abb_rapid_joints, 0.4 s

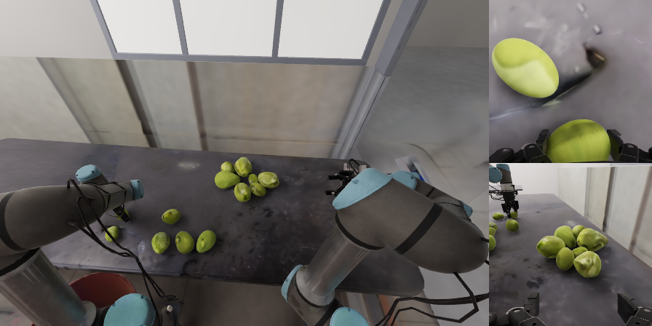R joints 45 -77 107 -80 -38 43, 531 -352 191, 29 83 -47, 95 -32 1, 87. L joints 110 -74 120 -136 -93 58, 415 590 21, 1 -5 -100, 60 80 -3, 68. Camera -102 -17 949, 70 4 -71, 6 -100 1
T_ROB_R: MoveAbsJ [44.6,-76.7,106.9,-80.3,-37.8,43.3], vmax, fine, tool0;
T_ROB_R: g_MoveTo 87.4;
T_ROB_L: MoveAbsJ [110.5,-73.6,119.7,-135.6,-92.8,57.6], vmax, fine, tool0;
T_ROB_L: g_MoveTo 68.5;

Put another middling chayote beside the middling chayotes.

T_ROB_L: MoveAbsJ [110.3,-76.0,118.1,-131.6,-92.9,57.4], vmax, fine, tool0;
T_ROB_L: g_MoveTo 87.6;
